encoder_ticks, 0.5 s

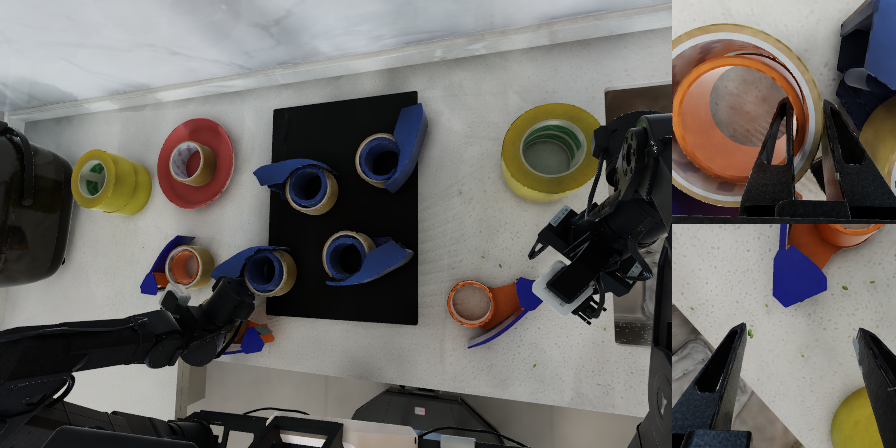R joints -7 110 -81 66 21 -146, 271 -301 120, -35 35 -87, 70 71 0, 65. L joints -39 101 -33 9 38 -96, 220 255 53, 24 36 -90, 83 -56 0, 15. Camera 277 -211 719, 12 34 -93, -3 -94 -34
1965,3298,1125,2795,2283,388,65,1601,3201,1668,2156,2484,957,15

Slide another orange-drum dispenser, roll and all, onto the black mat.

1965,3298,1125,2795,2283,388,66,1612,3250,1703,2062,2484,971,0
